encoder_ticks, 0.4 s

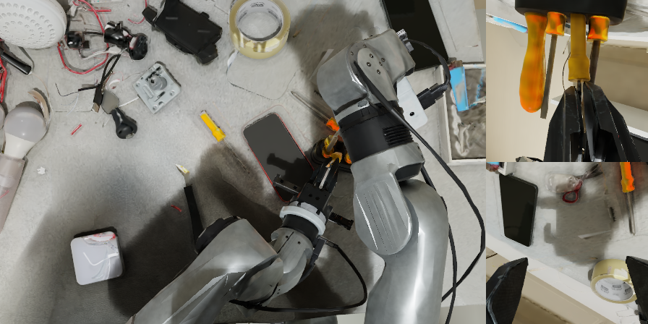R joints -119 -27 121 59 -95 -72 -39, 400 -161 173, 30 -17 -94, -48 82 -30, 74. L joints -125 -20 -138 -23 1 85 -24, 284 -122 102, 83 -44 -34, 42 90 -14, 3. Camera 153 5 832, 18 0 -98, 1 -100 0
689,1739,3427,2715,965,1228,1608,74,624,1823,473,1782,2055,3011,1780,3

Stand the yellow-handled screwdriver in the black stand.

689,1739,3427,2715,965,1228,1608,74,574,1823,492,1774,2051,2939,1756,0
